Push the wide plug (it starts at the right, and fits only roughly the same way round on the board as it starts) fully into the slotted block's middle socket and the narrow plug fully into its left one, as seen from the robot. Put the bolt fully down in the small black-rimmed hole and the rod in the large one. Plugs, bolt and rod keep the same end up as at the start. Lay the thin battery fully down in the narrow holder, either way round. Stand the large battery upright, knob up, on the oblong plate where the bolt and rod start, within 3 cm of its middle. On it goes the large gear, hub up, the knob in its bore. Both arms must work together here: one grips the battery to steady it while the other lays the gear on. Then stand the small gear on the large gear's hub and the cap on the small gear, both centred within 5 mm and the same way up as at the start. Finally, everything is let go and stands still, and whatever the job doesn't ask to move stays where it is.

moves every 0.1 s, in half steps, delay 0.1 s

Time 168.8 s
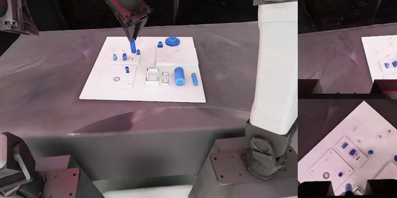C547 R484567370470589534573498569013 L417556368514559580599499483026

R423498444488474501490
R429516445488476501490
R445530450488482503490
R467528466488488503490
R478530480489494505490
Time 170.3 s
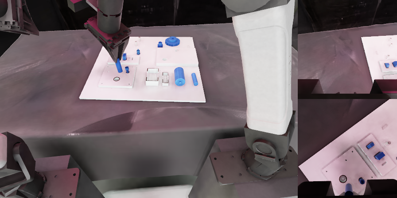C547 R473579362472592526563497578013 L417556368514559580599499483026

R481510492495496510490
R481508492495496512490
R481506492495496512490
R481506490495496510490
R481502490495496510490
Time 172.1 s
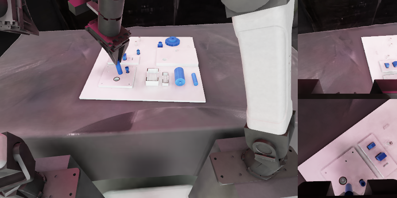C547 R473581362471592527563497578013 L417556368514559580599499483026

R472514475497494508490
R474510481497496508490
R477508488497498508490
R481510490497498508490
R483512490497498508490
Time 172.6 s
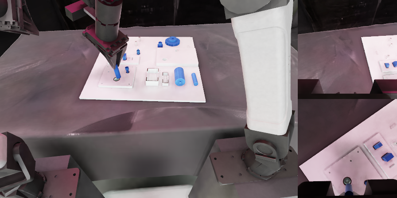C547 R471583360471592526561497579013 L417556368514559580599499483026

R483514490497498508490
R483514490495498508490
R486512495497500508490
R488510499497500508490
R492510499495502508490
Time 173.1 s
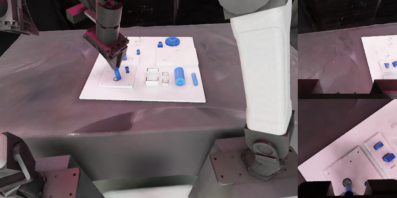C547 R472585360471592526561497579013 L417556368514559580599499483026

R490506499495502510490
R488504497497500510490
R488504495495500510490
R488504495495500508490
R488504495495500508490
R488504495495500508490
R488504495495500510490
R488504495495500510490
R488504495495500508490
R490504495495500508490
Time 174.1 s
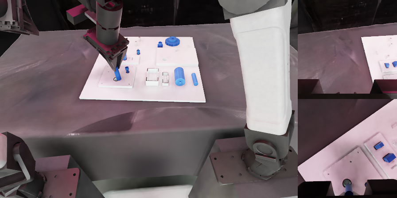C547 R471585360471592526561497579013 L417556368514559580599499483026

R490504495495500508490
R490504495495500508490
R490504495495500508490
R493504491498498504490
R495502487500496500490
R495502487
R497502492
R497502492
R497502492
R497502492
R497502492
R497502492
R497502492
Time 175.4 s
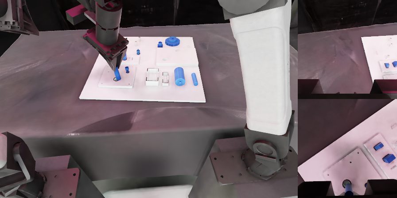C547 R471585361471592527561496579013 L417556368514559580599499483026

R497502492
R497502492
R499502492
R499502492
R499502492
R495502489498498500490
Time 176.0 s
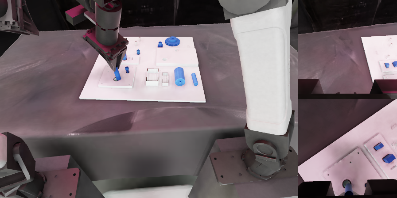C547 R471585361471592528561495579013 L417556368514559580599499483026

R493502487500496498490
R495502489
R497502492
R499502494
R499502494
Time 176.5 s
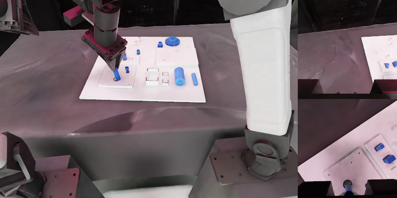C547 R471585360472591529560493580013 L417556368514559580599499483026

R499502494
R499502494
R499502494
R499502494
R499502494
R499502494
R499502494
R499502494
R499502494
R499502492
R497502492500498500490
R497502492
R497502492
R499502494
R499502494
R499502494
R501502494
R501502494
R501502494
R499502494
R501502494
R499502494
R501502494
R501502494
R498504496
R496504498
R494504499500500502490
R492506501
R490506503502500502490
R487506505
R487506505
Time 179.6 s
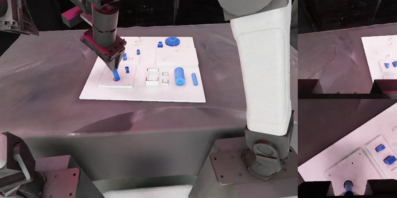C547 R470585360472591530559491580013 L417556368514559580599499483026

R489506505
R489506505
R489506505
R491506505
R491506505
R491506505
R491506505
R491506505
R491506505
R496504504
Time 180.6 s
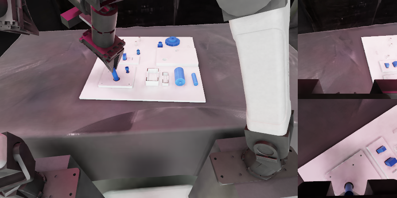C547 R469586360472591530559491581013 L417556368514559580599499483026

R496494502
R496490502
R496490502
R496490502
R496490502
R496490502
R496490502
R496492502
R500492500
R502496500500500500490
R502496500500500500520
R502496500500500500520
R502494500500500500519
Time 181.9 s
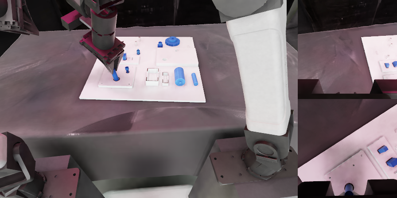C547 R468587359471591529558493581034 L417556368514559580599499483026

R506494505
R509494511
R511494511
R511494511
R511470511506502499500
R513444511506502501500
R513400509510502503500
R511358511513502507500
